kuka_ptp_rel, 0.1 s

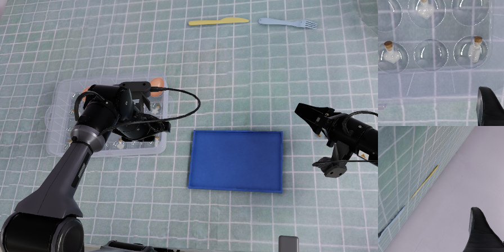R joints 23 88 -22 -35 -53 -101, 296 -64 148, 61 74 -28, -19 48 86, 30. L joints -9 80 -58 6 64 -7, 269 286 104, 8 1 -100, -2 -100 -2, 23. Camera -30 7 863, 38 21 -90, 6 -98 -21

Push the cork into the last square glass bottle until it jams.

R: GRIP(30.0)
L: PTP_REL {A1 -2.19, A2 -0.57, A3 0.64, A4 0.59, A5 -0.32, A6 -1.84}
L: GRIP(23.0)
